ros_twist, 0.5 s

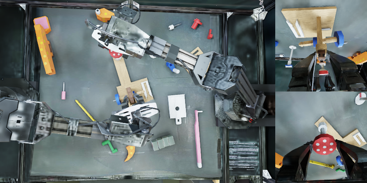R 198 48 136, 0 1 -100, -42 -91 -1, 51. L 28 -8 114, 49 13 -86, -30 95 -2, 22. Camera 10 10 846, 5 -6 -100, 1 -100 6

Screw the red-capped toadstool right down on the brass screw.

right_twist: {linear: {x: -0.002, y: 0.000, z: -0.003}, angular: {x: 0.00, y: 0.01, z: -1.32}}
right_gripper: {position: 0.048}
left_twist: {linear: {x: 0.001, y: 0.000, z: 0.000}, angular: {x: 0.00, y: 0.00, z: 0.00}}
left_gripper: {position: 0.000}
